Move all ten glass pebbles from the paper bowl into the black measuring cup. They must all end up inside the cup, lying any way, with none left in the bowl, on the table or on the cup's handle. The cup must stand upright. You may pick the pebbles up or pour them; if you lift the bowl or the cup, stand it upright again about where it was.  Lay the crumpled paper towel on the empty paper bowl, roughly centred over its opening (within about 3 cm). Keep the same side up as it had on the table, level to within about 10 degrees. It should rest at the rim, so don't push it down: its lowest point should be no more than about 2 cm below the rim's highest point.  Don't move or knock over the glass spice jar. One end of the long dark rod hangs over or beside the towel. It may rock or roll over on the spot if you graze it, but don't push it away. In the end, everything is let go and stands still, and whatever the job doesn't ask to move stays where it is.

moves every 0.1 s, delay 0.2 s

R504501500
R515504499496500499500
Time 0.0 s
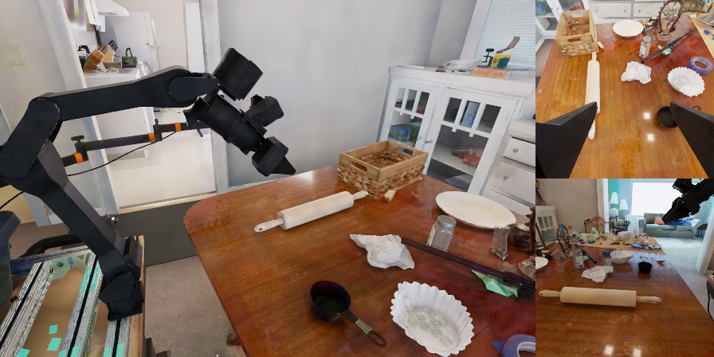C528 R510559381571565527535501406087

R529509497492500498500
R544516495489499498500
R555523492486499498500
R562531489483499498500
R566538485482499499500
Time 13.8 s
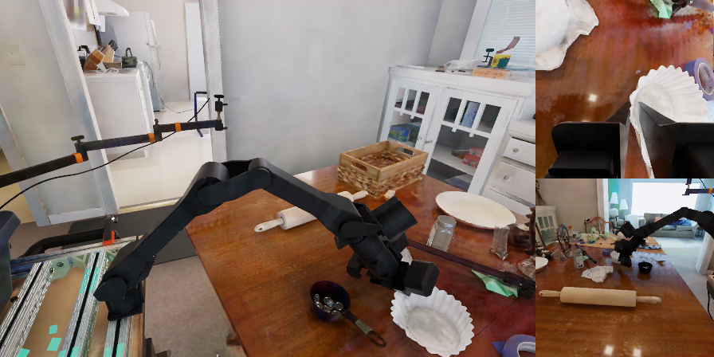C528 R577624354564577493550452428030

hold
hold
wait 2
R493488505
R487478511
R484459515
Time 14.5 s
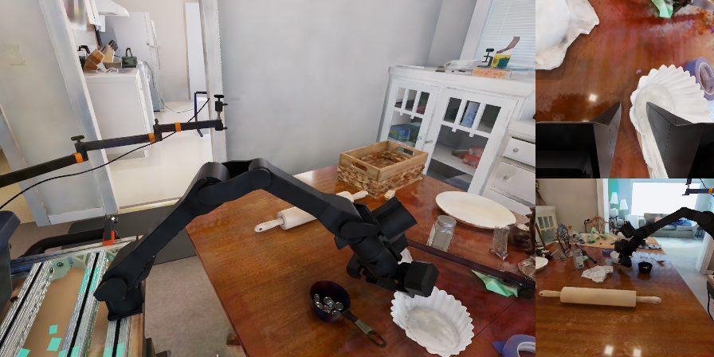C528 R576623354563577493550452428030

R484449515
R490466509
R497487503
hold
hold
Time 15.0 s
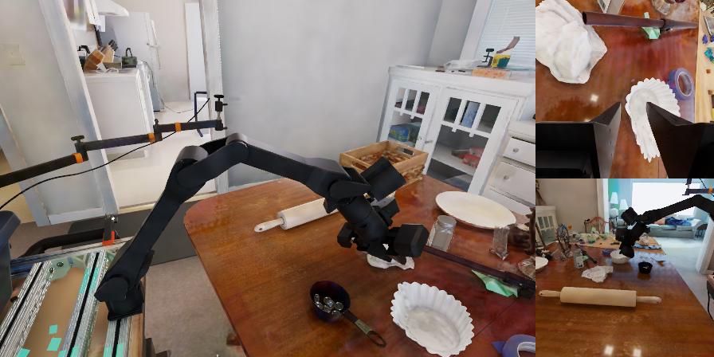C528 R571607360564577493550452428030

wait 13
R501501502501500500500
R506502512505502499500
R512504523510504498500
R517507536514506497500
R519510544517507497500
R519512549520508498500
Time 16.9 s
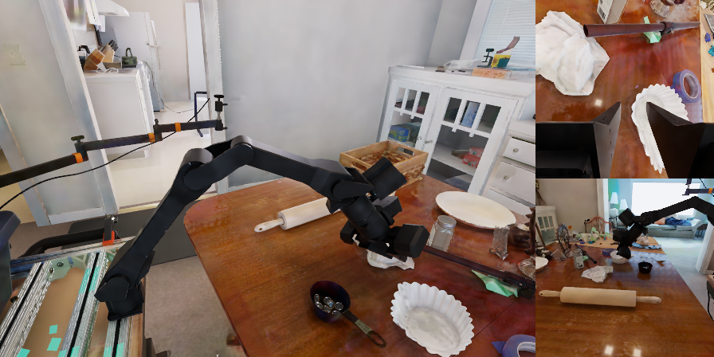C528 R575608367566575498545459420030

R517512551521507498500
R515511552521507499500
R511512550520506500500
R508512544517505501500
R505509533513504501500
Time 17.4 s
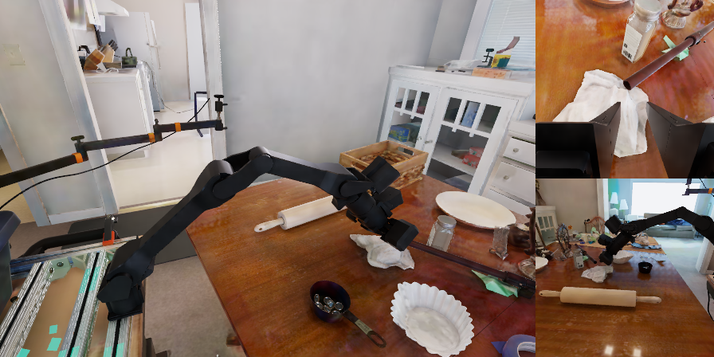C528 R583614393568572514532489406030

R502506520508503501500
R501503508503501501500
hold
hold
R499502500
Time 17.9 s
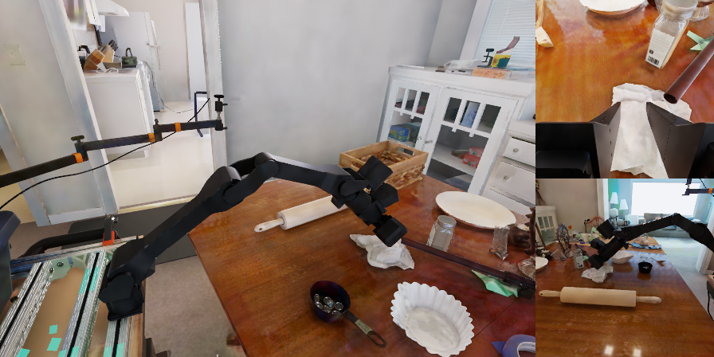C528 R584617402568570520527500404030

R499502501
hold
hold
hold
hold
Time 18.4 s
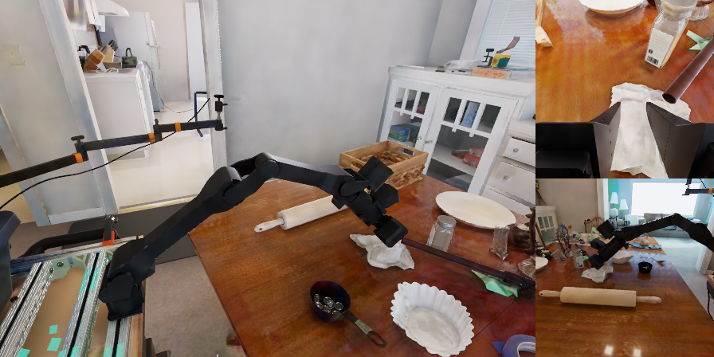C528 R584617401568570520528500404030

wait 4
R500505500
R501512500
R501513500500500499500
R495509499
R489503498
R485501497
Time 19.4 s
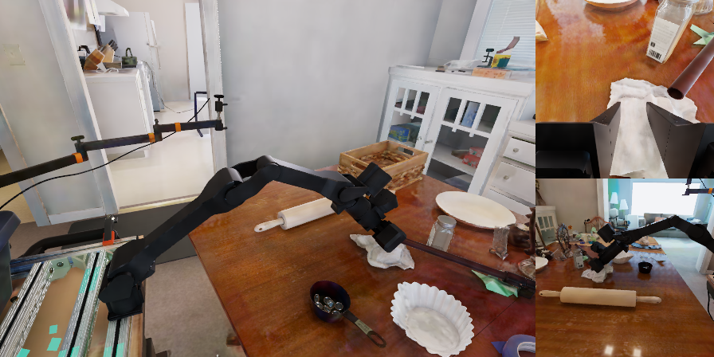C528 R584621401569570520528500404030

R485501497
R486499497
R485501497
R487501497
R488500497
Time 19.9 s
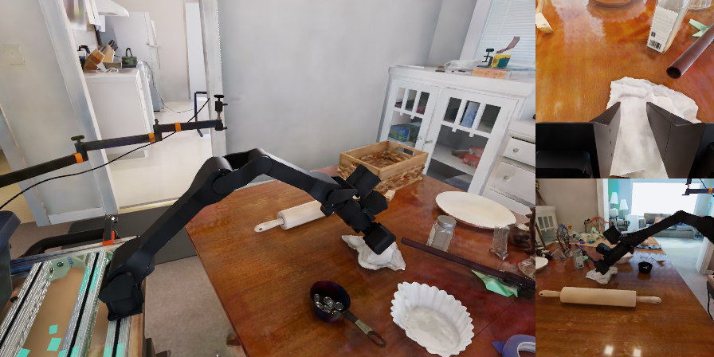C528 R576622400569570520528500404030

R487501497
R487500498
R488500498
R489500497
R490501497
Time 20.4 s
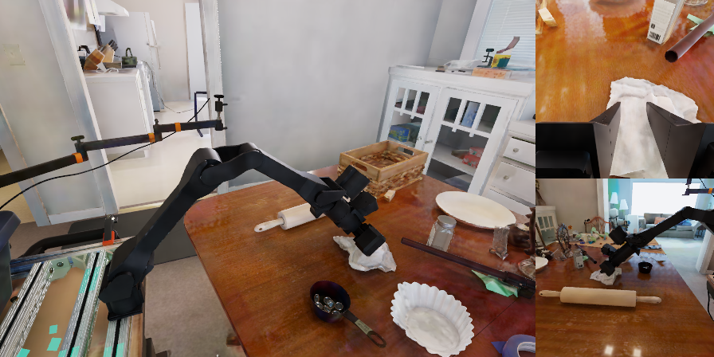C528 R570622399569570520528500404030

R492501498
R492501499
R493501499
R494501499
R495500500
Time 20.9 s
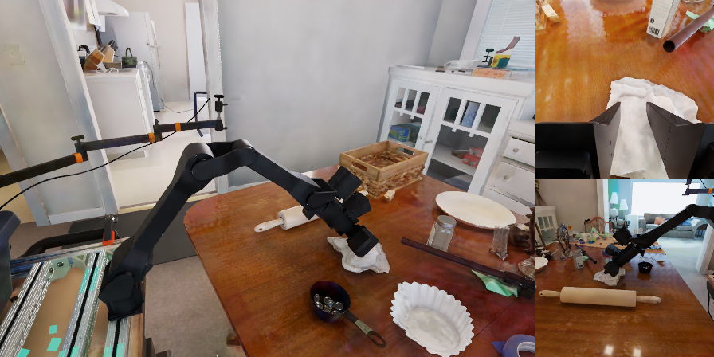C528 R566622398569570520528500404030

R501491500
R506483501
R506485501
R503494500
hold
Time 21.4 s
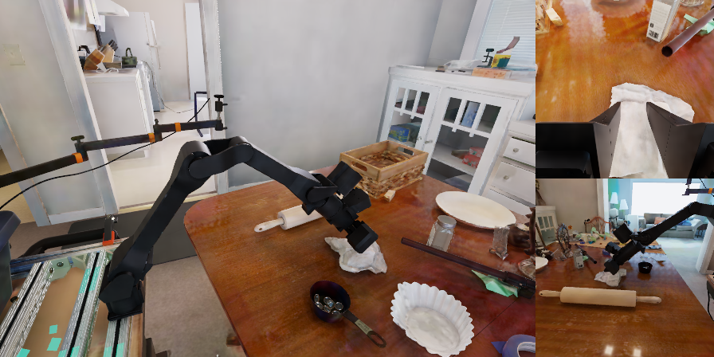C528 R567617398569570520528500404030

hold
hold
hold
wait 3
R503500502499492501540
R505501505498484502540
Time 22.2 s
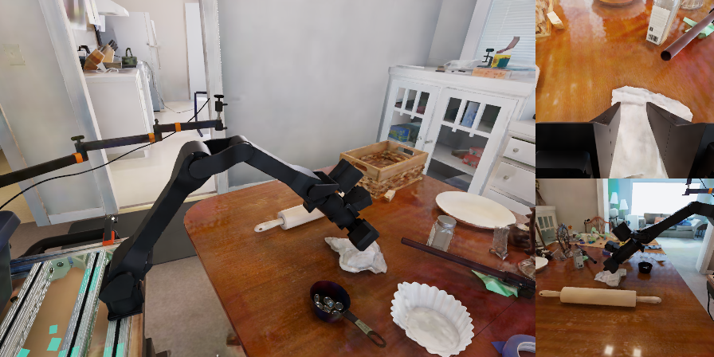C528 R567617399569570520528500404030

R507500506498480502540
R507501506498480502521
R506501507498479502507
R506501507497479502500
R506501507497480502500
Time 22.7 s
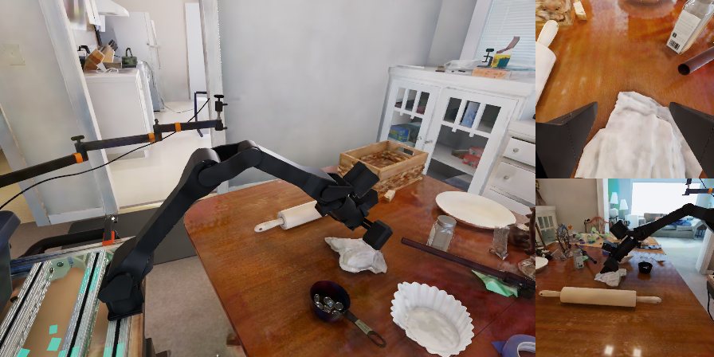C528 R570618401557573538556499417085

R506501507498480503500
R505506506499488502500
R504511505500496500500
R505516503
R504515504
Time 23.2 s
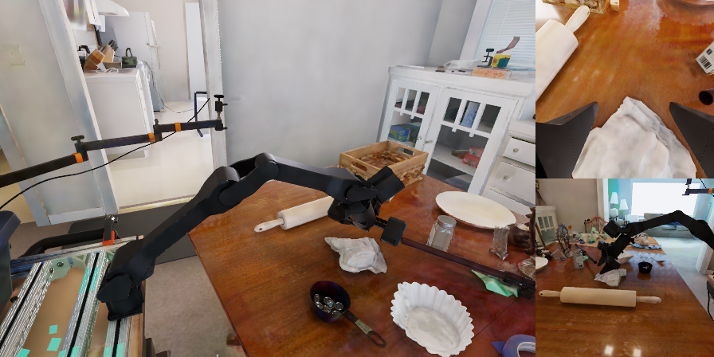C528 R573620404544575549575499433085

R504514504
R499512498498500502500
R494510493497500503500
R494507492497500503500
R491503495497500503500
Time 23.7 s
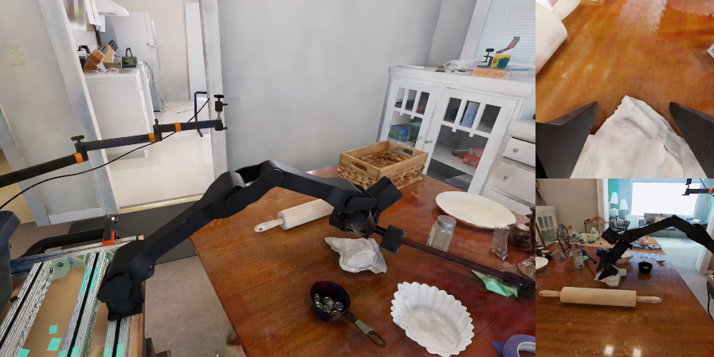C528 R573627404543577548575500434085

R487501496496500504500
R485502496495500504500
R485501496495500504500
R485501497495500504500
R485500496496500504500
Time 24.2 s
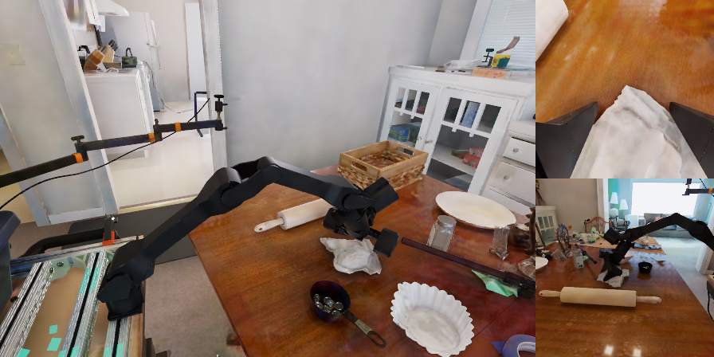C528 R567628402538582542575500433085

R490501497497500503500
R490501497497500502500
R488501497497500502500
R485501496497500503500
R485501497497499503500
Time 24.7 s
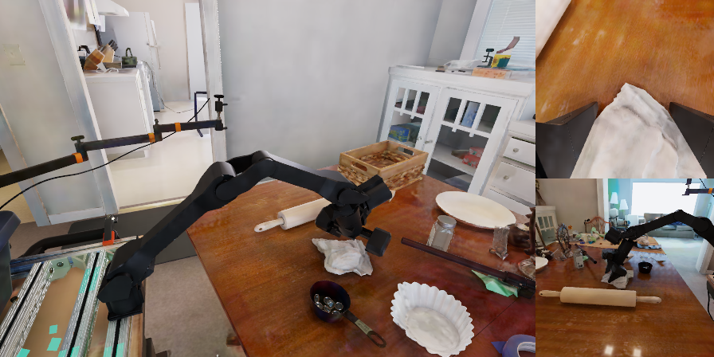C528 R561628400534587537575500433085

R485500496496500503500
R485501497496500503500
R485501497497500503500
R488502497498499503500
R487501497498498502500
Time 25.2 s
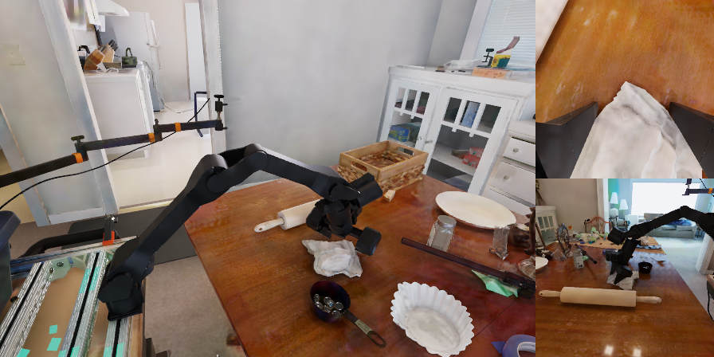C528 R554628399529590533575500434085

R486501498497497502500
R484501498497496502500
R484501499498496502500
R485501498498496502500
R484501498497496502500
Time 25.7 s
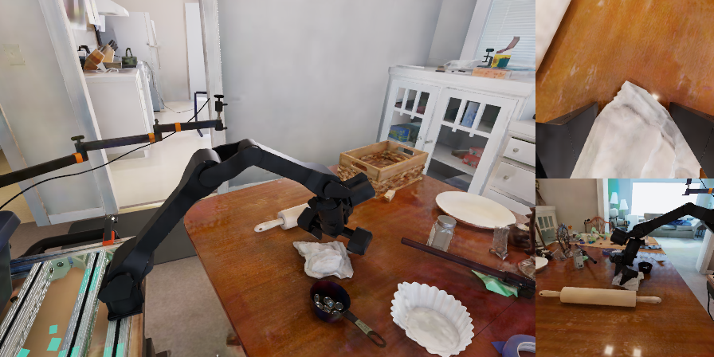C528 R547628398524592530578500438085

R484501498497496502500
R488500499498497501500
R487501499498495501500
R486500499498494501500
R484501499498493502500
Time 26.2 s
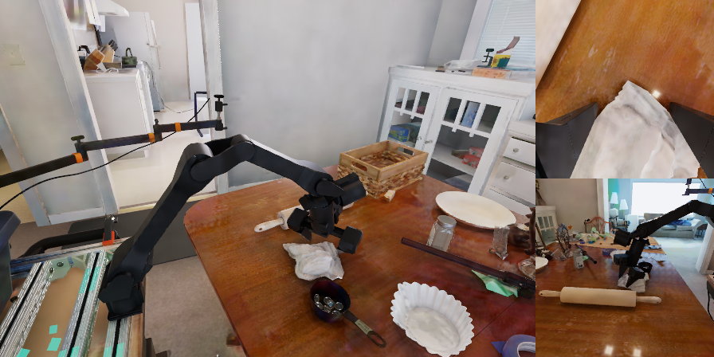C528 R540628397520594528582500443085

R484501499498493502500
R484501499498492501500
R490500500499495500500
R490501500499495501500
R487501499499494501500
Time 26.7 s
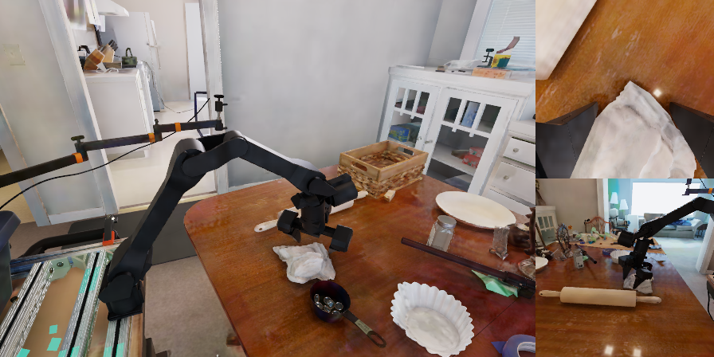C528 R533628397515595527589500454085

R485500498499492501500
R484501498498491501500
R489500499499494500500
R489501498499494500500
R487501496498493501500
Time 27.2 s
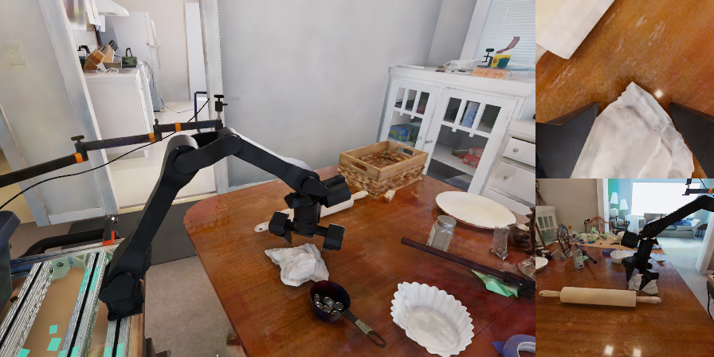C528 R527628396510596527594500465085

R485501496498491501500
R484501497498491500500
R489500497499494500500
R490500496499494500500
R487500495499493500500
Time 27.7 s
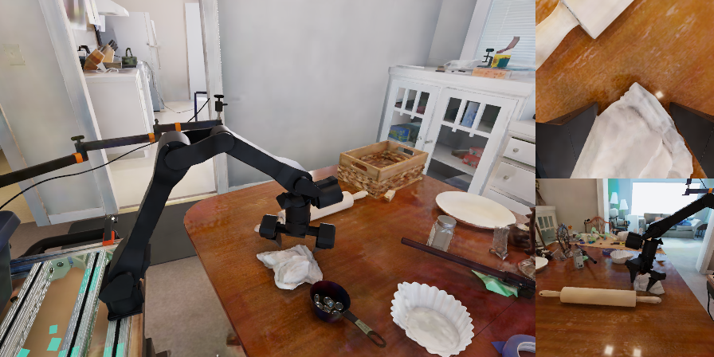C528 R520629395507596526597500477085

R485502494499492501500
R485501494498492501500
R489501495499494500500
R490501494499494500500
R488501493499493500500
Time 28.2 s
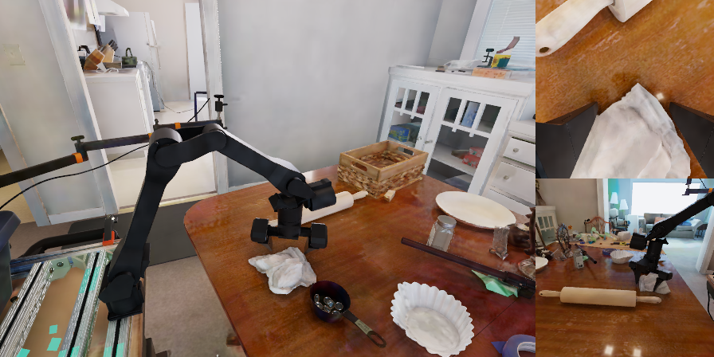C528 R514629392503597525599500488085

R487501492498491500500
R486501492498491501500
R490501495499494500500
R491500493499495500500
R490501492499494500500
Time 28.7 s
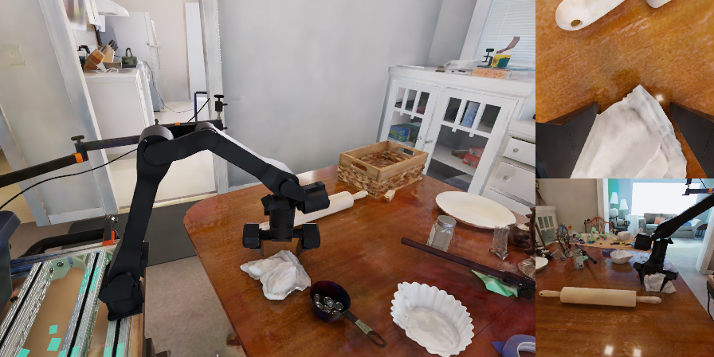C528 R508629389500597523600500501085

R488501490499492500500
R488501490499492500500
R492500493499494500500
R492501492499495500500
R491501490499494500500
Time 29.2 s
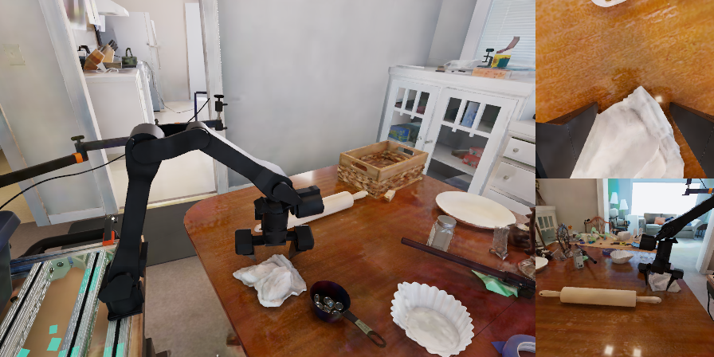C528 R504629385498598522599500512085

R490501488499493500500
R490500489499493500500
R490501489499493500500
R492501488499494500500
R494500487499496500500
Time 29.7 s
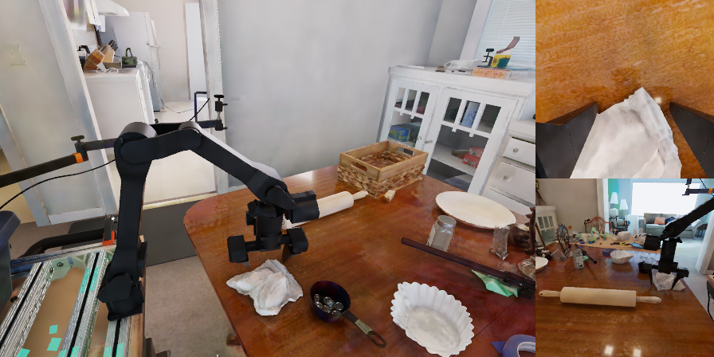C528 R499629380496598520597500523085

R494501485499496500500
R495500486499496500500
R494500486499496500500
R494500486499496500500
R494501486499496500500
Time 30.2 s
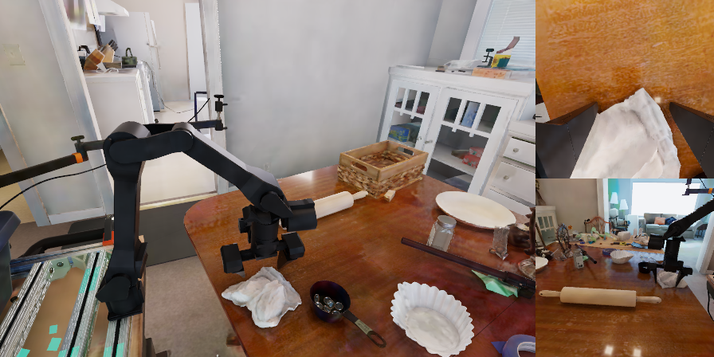C528 R496629373494598519596500530085

R496501490
R499500490500500500500
R500500487500502500500
R501500485499503500500
R501500485499503500500
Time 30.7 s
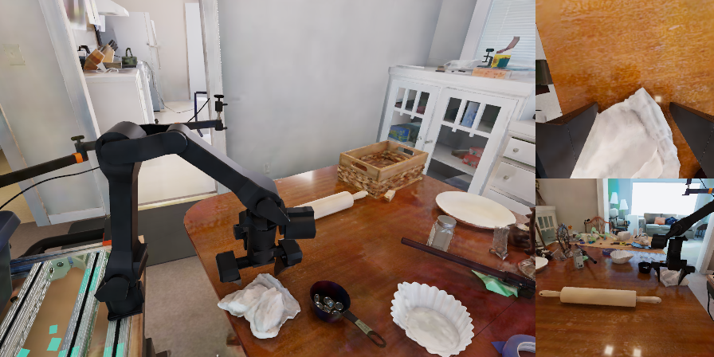C528 R495629367494598518595500531085

R502500485499503500500
R502500485
R502500485499502500500
R501500490
R501501489500504500500
